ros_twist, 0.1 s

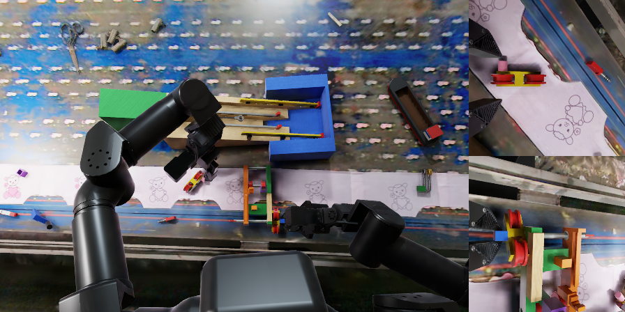R 216 -90 22, -1 52 -86, 100 0 0, 12. L 365 174 48, -21 20 -96, 65 76 2, 54. Camera 153 -7 1102, 24 7 -97, 1 -100 -7

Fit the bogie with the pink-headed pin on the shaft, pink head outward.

right_twist: {linear: {x: 0.000, y: 0.000, z: 0.000}, angular: {x: 0.00, y: 0.00, z: 0.00}}
right_gripper: {position: 0.000}
left_twist: {linear: {x: -0.004, y: 0.025, z: -0.084}, angular: {x: -0.01, y: -0.02, z: 0.02}}
left_gripper: {position: 0.055}
